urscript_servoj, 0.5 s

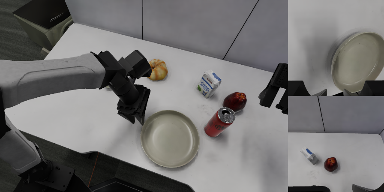R joints 0 71 72 -42 -1 1, 331 -301 251, 75 1 -66, 0 -100 -2, 74. L joints -35 101 71 -46 17 -37, 228 48 92, 2 -37 -93, -2 -93 37, 33. Camera 24 -37 669, 46 14 -88, 29 -96 0
servoj([-0.0061, 1.2404, 1.2513, -0.7383, -0.0176, 0.0100]) # right
rq_move(0) # right
servoj([-0.6184, 1.7621, 1.2356, -0.8014, 0.2896, -0.6404]) # left
rq_move(140) # left

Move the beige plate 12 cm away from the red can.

servoj([-0.6223, 1.7710, 1.2100, -0.7910, 0.3054, -0.6514]) # left
rq_move(141) # left
